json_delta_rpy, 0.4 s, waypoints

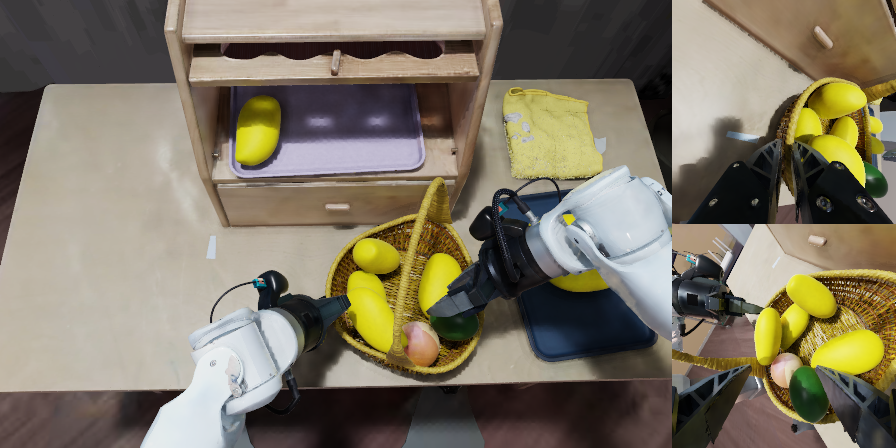R 355 -165 144, -16 66 -74, 62 -51 -59, 75. L 359 -1 78, 45 -42 -79, 24 -80 56, 11. Camera 149 1 870, 41 -1 -91, -1 -100 1

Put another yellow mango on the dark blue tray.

{"right": {"position": {"x": -5.2, "y": 26.9, "z": 0.3}, "rotation": {"roll": 0.9, "pitch": 3.9, "yaw": -3.2}, "grip": 0.93}, "left": {"position": {"x": 0.1, "y": 0.9, "z": -0.1}, "rotation": {"roll": 0.3, "pitch": -0.4, "yaw": 0.1}, "grip": 0.00}}
